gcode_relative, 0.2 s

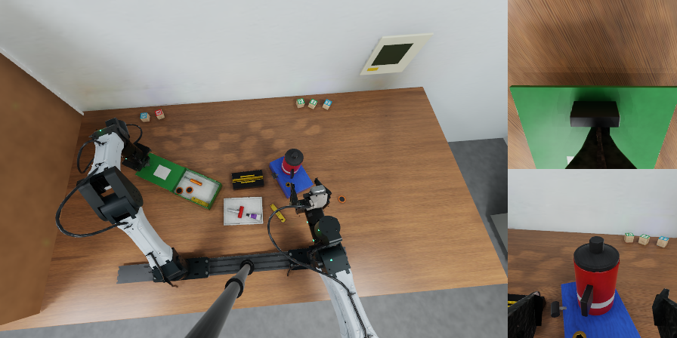R 244 -212 190, 98 11 -14, 11 -99 -1, 87. L 421 407 53, 0 -1 -100, 88 -48 0, 0. Camera 55 -27 896, 34 -2 -94, -8 -100 -1

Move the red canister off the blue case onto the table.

T1 G91 G1 X3.6 Y13.4 Z-19.2 A0.2 B5.4 C-3.0 S59.7
